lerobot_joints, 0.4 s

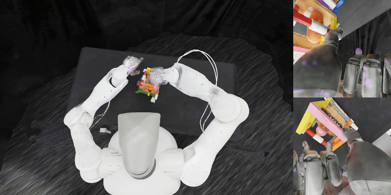R joints 129 -29 -50 96 -108 -12 24, 469 -78 262, 32 -9 -94, -27 -96 0, 40, tips -48 -72 200, -45 -120 200, -24 -78 98, -3 -82 92, 18 -87 80. L joints 59 -32 29 86 -125 25 -12, 585 39 218, 34 -20 -92, 90 -20 38, 56, tips -51 61 200, -50 128 200, -25 75 101, -5 78 96, 15 80 86. Camera 42 -27 1288, 30 1 -96, 2 -100 -1
{"right_j1.pos": 128.6, "right_j2.pos": -29.3, "right_j3.pos": -50.1, "right_j4.pos": 95.7, "right_j5.pos": -108.4, "right_j6.pos": -12.0, "right_j7.pos": 24.0, "right_grip.pos": 42, "right_thumb_x.pos": -48.2, "right_thumb_y.pos": -71.5, "right_thumb_z.pos": 199.9, "right_index_x.pos": -45.5, "right_index_y.pos": -119.6, "right_index_z.pos": 200.3, "right_middle_x.pos": -23.6, "right_middle_y.pos": -78.0, "right_middle_z.pos": 98.2, "right_ring_x.pos": -2.6, "right_ring_y.pos": -81.6, "right_ring_z.pos": 91.9, "right_little_x.pos": 17.5, "right_little_y.pos": -86.7, "right_little_z.pos": 80.2, "left_j1.pos": 59.1, "left_j2.pos": -32.3, "left_j3.pos": 29.4, "left_j4.pos": 86.5, "left_j5.pos": -124.6, "left_j6.pos": 24.8, "left_j7.pos": -12.3, "left_grip.pos": 59, "left_thumb_x.pos": -50.9, "left_thumb_y.pos": 61.0, "left_thumb_z.pos": 199.8, "left_index_x.pos": -50.2, "left_index_y.pos": 127.7, "left_index_z.pos": 200.1, "left_middle_x.pos": -25.4, "left_middle_y.pos": 74.9, "left_middle_z.pos": 100.6, "left_ring_x.pos": -5.2, "left_ring_y.pos": 77.6, "left_ring_z.pos": 96.0, "left_little_x.pos": 15.2, "left_little_y.pos": 80.4, "left_little_z.pos": 85.8}

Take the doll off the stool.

{"right_j1.pos": 129.2, "right_j2.pos": -29.3, "right_j3.pos": -50.1, "right_j4.pos": 96.0, "right_j5.pos": -108.1, "right_j6.pos": -11.9, "right_j7.pos": 24.2, "right_grip.pos": 45, "right_thumb_x.pos": -47.9, "right_thumb_y.pos": -71.9, "right_thumb_z.pos": 199.8, "right_index_x.pos": -45.3, "right_index_y.pos": -119.1, "right_index_z.pos": 200.2, "right_middle_x.pos": -23.6, "right_middle_y.pos": -78.0, "right_middle_z.pos": 98.2, "right_ring_x.pos": -2.7, "right_ring_y.pos": -81.7, "right_ring_z.pos": 91.8, "right_little_x.pos": 17.5, "right_little_y.pos": -86.7, "right_little_z.pos": 80.2, "left_j1.pos": 59.1, "left_j2.pos": -32.3, "left_j3.pos": 29.4, "left_j4.pos": 86.5, "left_j5.pos": -124.6, "left_j6.pos": 24.8, "left_j7.pos": -12.3, "left_grip.pos": 62, "left_thumb_x.pos": -50.8, "left_thumb_y.pos": 61.3, "left_thumb_z.pos": 199.8, "left_index_x.pos": -49.9, "left_index_y.pos": 127.1, "left_index_z.pos": 200.0, "left_middle_x.pos": -25.4, "left_middle_y.pos": 74.9, "left_middle_z.pos": 100.5, "left_ring_x.pos": -5.2, "left_ring_y.pos": 77.6, "left_ring_z.pos": 96.0, "left_little_x.pos": 15.2, "left_little_y.pos": 80.5, "left_little_z.pos": 85.7}
